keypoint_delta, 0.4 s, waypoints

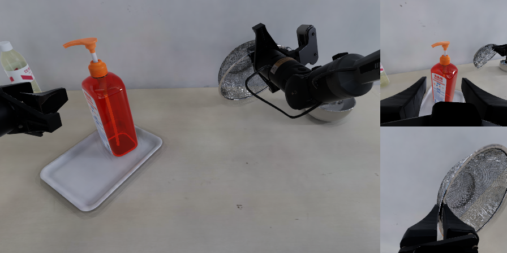R 152 246 555, -21 10 97, 36 93 -2, 8. L -236 199 314, 27 19 94, 96 0 -27, 61. Camera 457, -1 66 75, 100 2 0

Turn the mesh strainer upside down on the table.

R499524514509493501488480500 L500498501504503497495503500
